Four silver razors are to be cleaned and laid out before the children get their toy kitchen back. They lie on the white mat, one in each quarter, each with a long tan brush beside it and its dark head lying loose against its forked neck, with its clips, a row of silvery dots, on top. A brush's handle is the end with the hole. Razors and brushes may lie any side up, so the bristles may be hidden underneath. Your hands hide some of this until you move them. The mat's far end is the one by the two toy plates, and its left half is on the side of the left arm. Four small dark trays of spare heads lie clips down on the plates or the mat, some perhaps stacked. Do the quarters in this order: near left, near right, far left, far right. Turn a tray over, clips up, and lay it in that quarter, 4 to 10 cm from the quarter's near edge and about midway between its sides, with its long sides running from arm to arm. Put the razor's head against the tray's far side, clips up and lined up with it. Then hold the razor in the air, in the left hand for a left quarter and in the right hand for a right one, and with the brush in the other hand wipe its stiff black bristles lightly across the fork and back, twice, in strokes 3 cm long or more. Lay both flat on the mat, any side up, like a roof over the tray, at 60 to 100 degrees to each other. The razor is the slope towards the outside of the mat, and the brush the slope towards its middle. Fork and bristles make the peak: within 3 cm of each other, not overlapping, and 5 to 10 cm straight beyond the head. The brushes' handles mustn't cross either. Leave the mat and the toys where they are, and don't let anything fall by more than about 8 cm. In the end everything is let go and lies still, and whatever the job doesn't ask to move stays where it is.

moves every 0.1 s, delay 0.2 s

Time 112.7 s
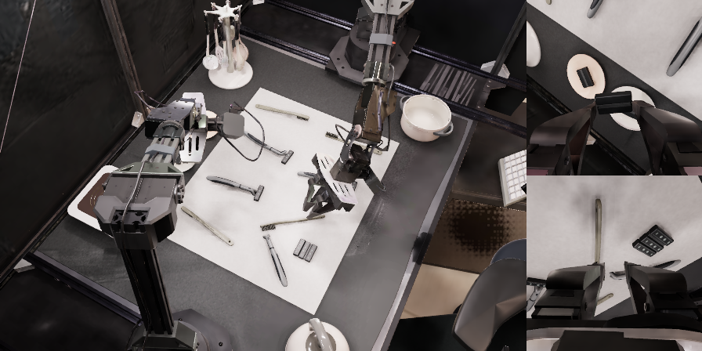C556 R523735383460585465470523592022 L463726427499588548499452588041

R503495520484488498508 L539498482517496485490
R503495520484489498505 L539500481516496484490
R503496520483491499507 L538499480516496484490
R503496521483493499505 L538500479515496484490
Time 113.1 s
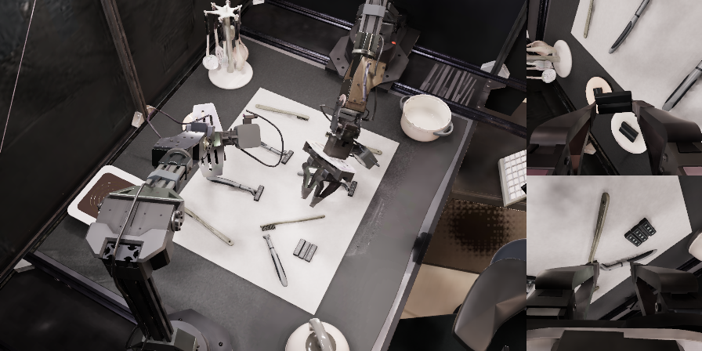C556 R523730388470576442457543579032 L476721422510573567484435574041

R504497521484493500507 L537501479514496484490
R505498521484493500505 L537502479513497484490
R504501522486495501505 L536505479512498485490
R504503521487496502500 L536508478511499486490
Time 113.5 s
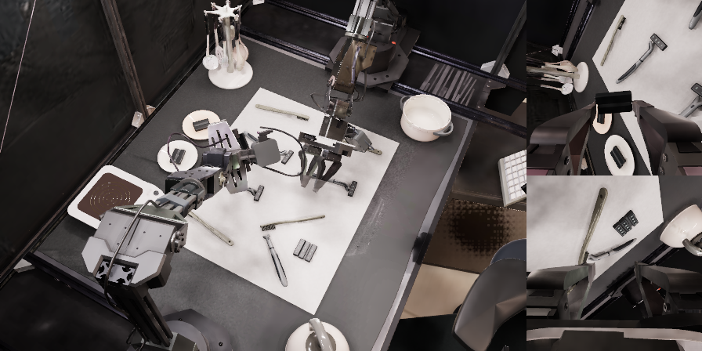C556 R524726393475560424449559563040 L489718416520555581467426558041

R505509521489497501500 L535507478511500487490
R505513520491498500500 L536507478511500487490
R504514518494499500500 L535509478511500488490
R504513516496499500500 L536513476511501489490
